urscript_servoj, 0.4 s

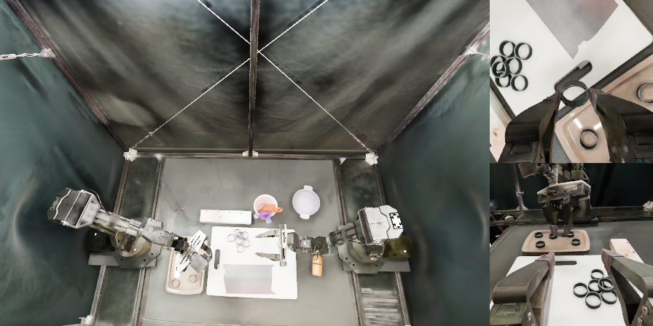R joints 4 12 60 5 -71 -1, -23 -34 149, -1 100 -1, 100 1 0, 53. L joints -12 -19 56 1 21 25, -58 160 88, -12 -52 -84, -80 55 -22, 31. Camera -219 15 1234, 45 1 -89, 2 -100 0
servoj([0.0785, 0.2073, 1.0444, 0.0924, -1.2473, -0.0236]) # right
rq_move(48) # right
servoj([-0.2152, -0.3231, 0.9697, 0.0206, 0.3591, 0.4400]) # left
rq_move(136) # left

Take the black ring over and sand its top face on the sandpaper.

rq_move(51) # right
servoj([-0.1629, -0.3142, 1.0440, 0.2315, -0.0087, 0.4876]) # left
rq_move(160) # left
